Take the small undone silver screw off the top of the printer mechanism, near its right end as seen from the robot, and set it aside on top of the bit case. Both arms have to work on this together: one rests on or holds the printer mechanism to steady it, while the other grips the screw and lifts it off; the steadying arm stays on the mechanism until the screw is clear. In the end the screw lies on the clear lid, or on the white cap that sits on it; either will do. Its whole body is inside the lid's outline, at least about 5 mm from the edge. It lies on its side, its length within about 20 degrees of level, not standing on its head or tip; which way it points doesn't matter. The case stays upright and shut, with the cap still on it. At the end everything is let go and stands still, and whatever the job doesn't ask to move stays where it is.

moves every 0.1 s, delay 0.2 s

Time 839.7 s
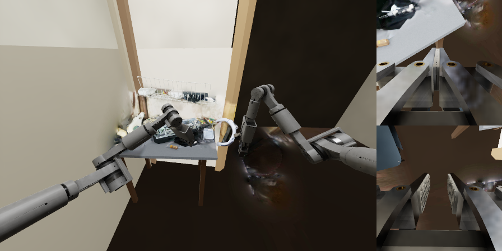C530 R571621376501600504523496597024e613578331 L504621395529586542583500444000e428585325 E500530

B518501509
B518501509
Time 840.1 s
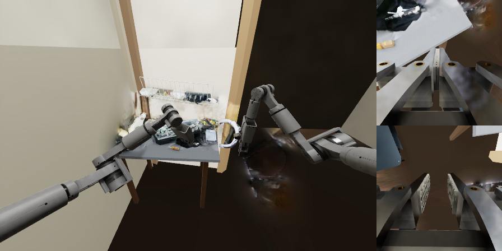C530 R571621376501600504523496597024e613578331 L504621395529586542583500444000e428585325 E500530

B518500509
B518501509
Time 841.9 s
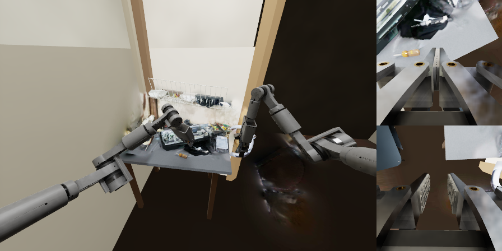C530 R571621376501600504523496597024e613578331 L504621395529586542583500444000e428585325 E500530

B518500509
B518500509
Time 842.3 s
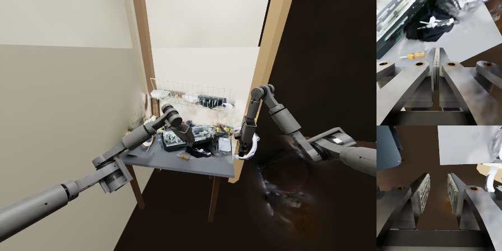C530 R571621376501600504523496597024e613578331 L504621395529586542583500444000e428585325 E500530

B518501509
B518501509
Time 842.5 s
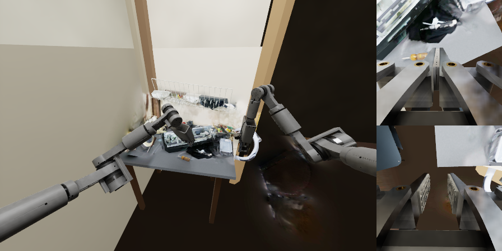C530 R571621376501600504523496597024e613578331 L504621395529586542583500444000e428585325 E500530

B518501509
B518501509
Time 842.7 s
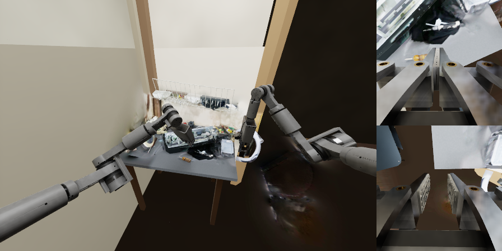C530 R571621376501600504523496597024e613578331 L504621395529586542583500444000e428585325 E500530

B518501509
B518501509
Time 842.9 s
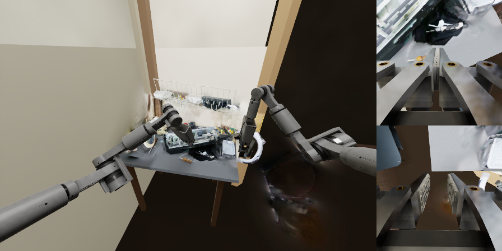C530 R571621376501600504523496597024e613578331 L504621395529586542583500444000e428585325 E500530

B518501509
B518501509
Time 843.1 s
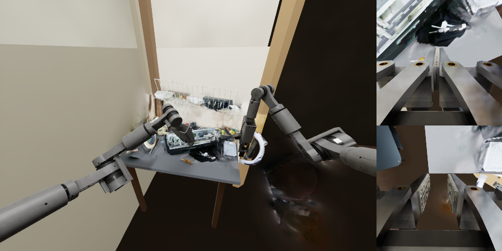C530 R571621376501600504523496597024e613578331 L504621395529586542583500444000e428585325 E500530

B518501508
B518501509
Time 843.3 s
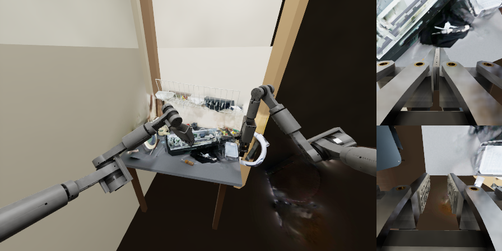C530 R571621376501600504523496597024e613578331 L504621395529586542583500444000e428585325 E500530

B519500509
B519500509
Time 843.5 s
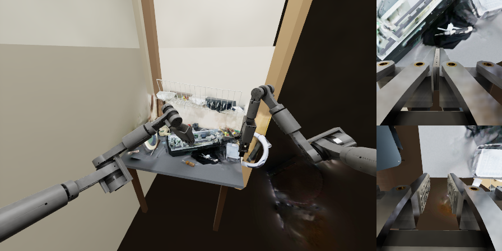C530 R571621376501600504523496597024e613578331 L504621395529586542583500444000e428585325 E500530

B519500509
B518501509
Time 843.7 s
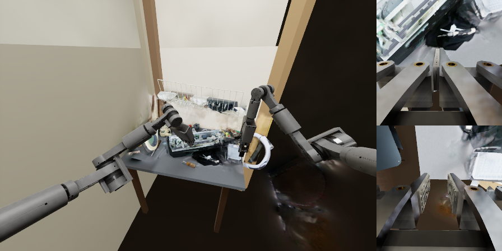C530 R571621376501600504523496597024e613578331 L504621395529586542583500444000e428585325 E500530

B518501509
B518501509
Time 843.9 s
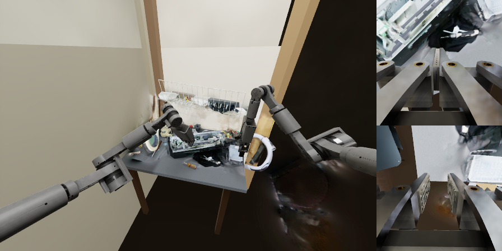C530 R571621376501600504523496597024e613578331 L504621395529586542583500444000e428585324 E500530

B518501509
B518501509
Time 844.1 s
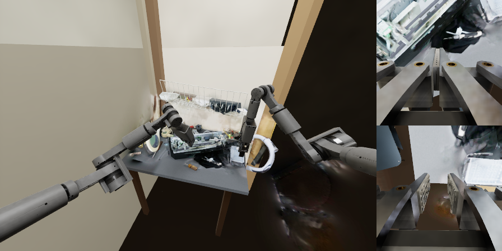C530 R571621376501600504523496597024e613578331 L504621395529586542583500444000e428585325 E500530

B518501509
B518501509
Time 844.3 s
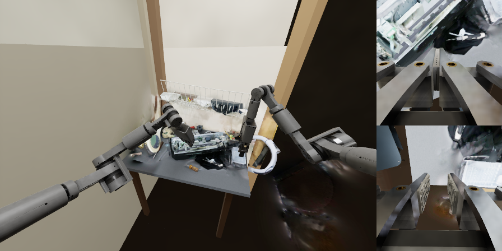C530 R571621376501600504523496597024e613578331 L504621395529586542583500444000e428585325 E500530

B518501509
B518501509
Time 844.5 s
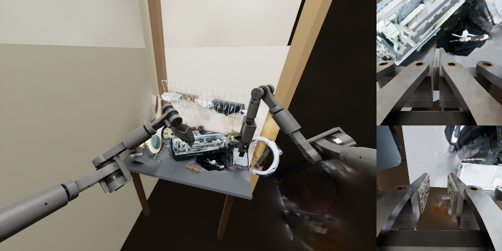C530 R571621376501600504523496597024e613578331 L504621395529586542583500444000e428585325 E500530

B519501509
B519500509
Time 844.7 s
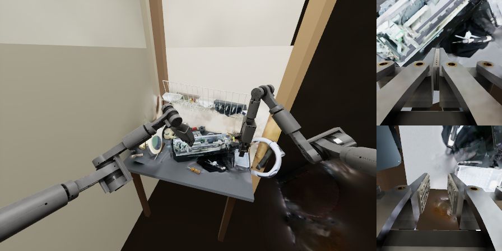C530 R571621376501600504523496597024e613578331 L504621395529586542583500444000e428585325 E500530

B519500509
B518500509
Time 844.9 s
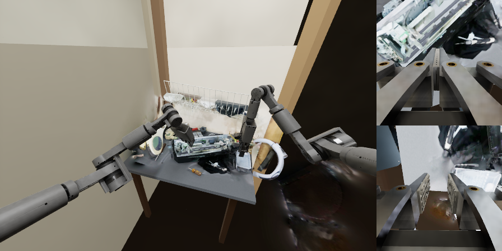C530 R571621376501600504523496597024e613578331 L504621395529586542583500444000e428585325 E500530

B518501509
B518501509
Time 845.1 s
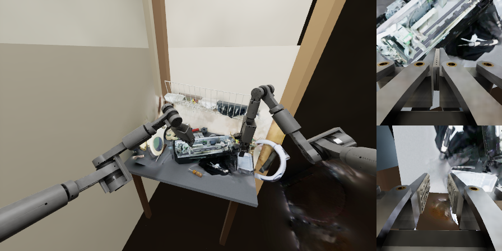C530 R571621376501600504523496597024e613578331 L504621395529586542583500444000e428585325 E500530

B518501509
B518501509
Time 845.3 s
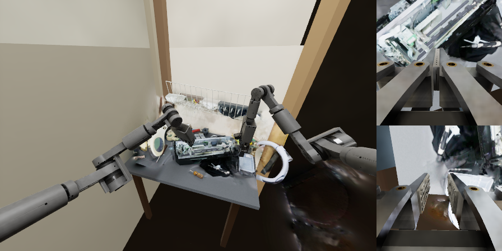C530 R571621376501600504523496597024e613578331 L504621395529586542583500444000e428585325 E500530

B518501509
B518501509
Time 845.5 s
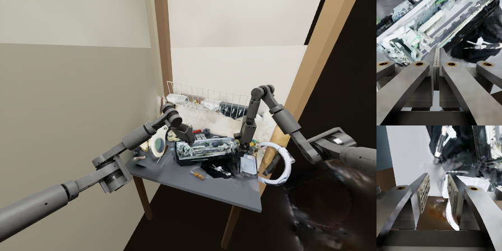C530 R571621376501600504523496597024e613578331 L504621395529586542583500444000e428585325 E500530

B519501509
B519501509
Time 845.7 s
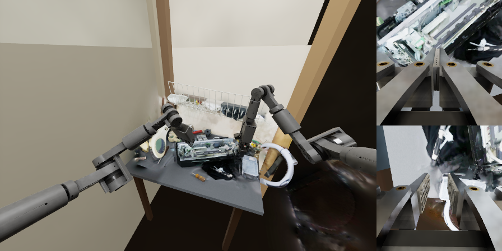C530 R571621376501600504523496597024e613578331 L504621395529586542583500444000e428585325 E500530

B519500509
B518500509
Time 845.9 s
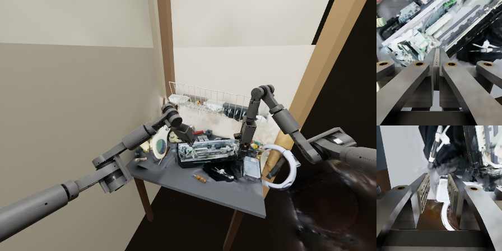C530 R571621376501600504523496597024e613578331 L504621395529586542583500444000e428585325 E500530

B518500508
B518501509
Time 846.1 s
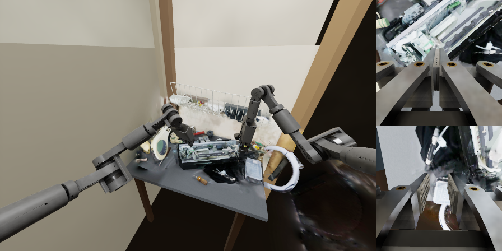C530 R571621376501600504523496597024e613578331 L504621395529586542583500444000e428585325 E500530

B518501509
B513501506
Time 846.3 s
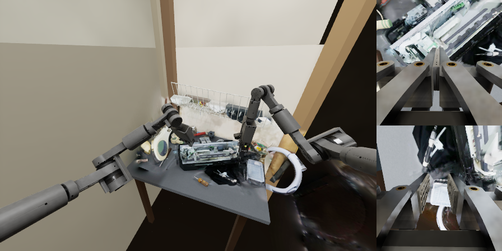C530 R571621376501600504523496597024e613578331 L504621395529586542583500444000e428585325 E500530

B508501504
hold
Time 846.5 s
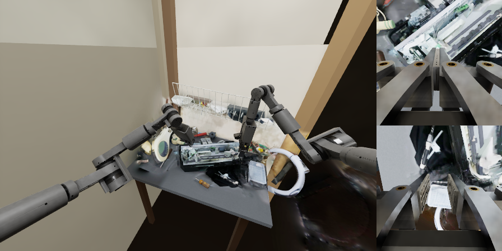C530 R571621376501600504523496597024e613578331 L504621395529586542583500444000e428585324 E500530

hold
hold
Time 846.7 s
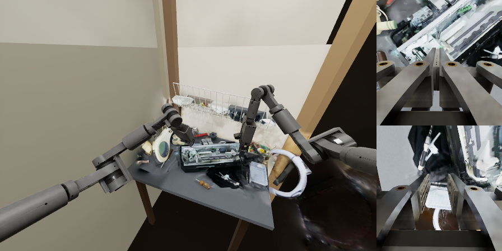C530 R571621376501600504523496597024e613578331 L504621395529586542583500444000e428585325 E500530

hold
R497504507 L500504503
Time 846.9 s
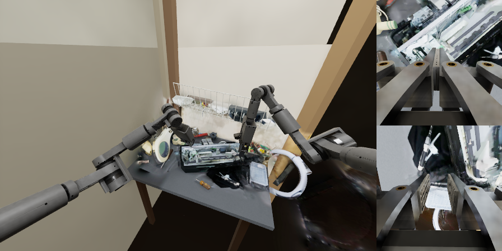C530 R571621377501600504523496597024e612578331 L504621395529586542583500444000e428585325 E500530

R494509514 L501508506
R488517526498500500500 L501516510
R483523536 L502523513499499499500e495497502
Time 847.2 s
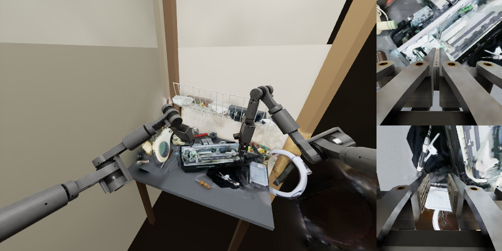C530 R570623379501600504524496597024e611577332 L504622396528586542583500444000e428585324 E500530

R480527537498499501500 L502527515e496496503
R480530536497499501500 L499527517500498501500
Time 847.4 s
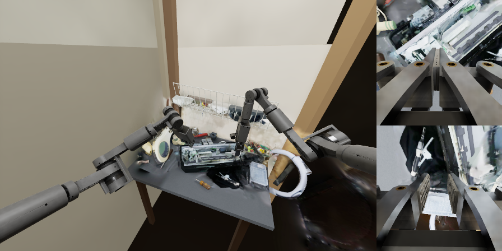C530 R566628387501600502524498597024e606575333 L506627399530586541583499444000e427585325 E500530

R487526522 L500523514
R492519509 L502519511
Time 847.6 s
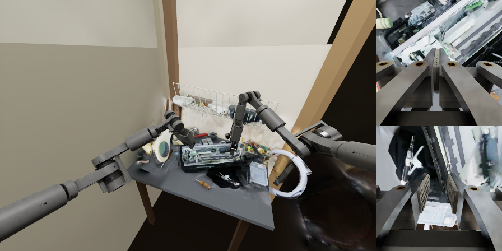C530 R563635396500600501523499597024e599572335 L505633403528586542584499446000e427584324 E500530

R497513503 L501513507
R499509500 L501508504e497495504
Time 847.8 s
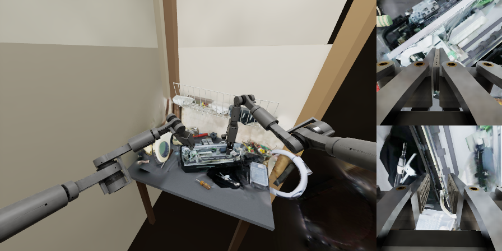C530 R561639398500600500523500597024e595570335 L505637406528587542584499446000e429585324 E500530

R501504500 L500504502e495494504
L498500502
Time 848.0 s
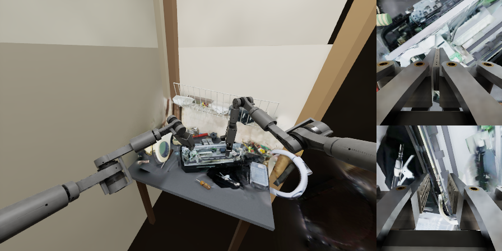C530 R560640398500600500523500597024e594570335 L506639405529587541584498445000e429584324 E500530

hold
hold
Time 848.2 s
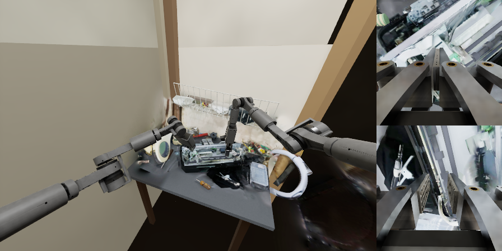C530 R560640398500600500523500597024e594570335 L506640406528587541584499445000e428583325 E500530

hold
hold
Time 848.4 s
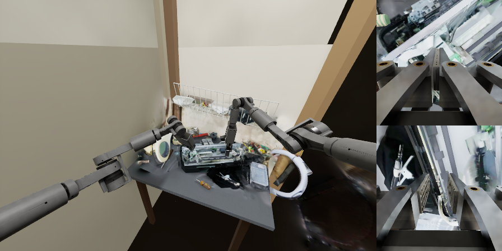C530 R560641398500600501522499597024e594571335 L505640406528587542584499445000e428583325 E500530

R500502500501501501500 L500501501
R500506500 L501504502
R501507499500501500500 L502506503
R501505499500502500500 L502506503
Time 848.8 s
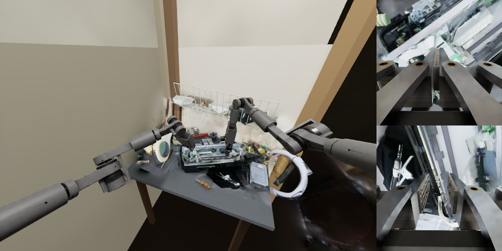C530 R561642398500600501522499597024e595571335 L505640407528587542584499446000e429583325 E500530

R501506499 L502505503e498495503
R500506499500502500500 L502506502e498494503
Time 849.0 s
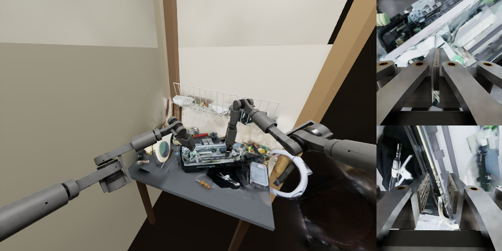C530 R561643398500600501524499597024e595572334 L506641408528587542584499446000e429582325 E500530

R500504500 L500504503
R500503500 L500504503
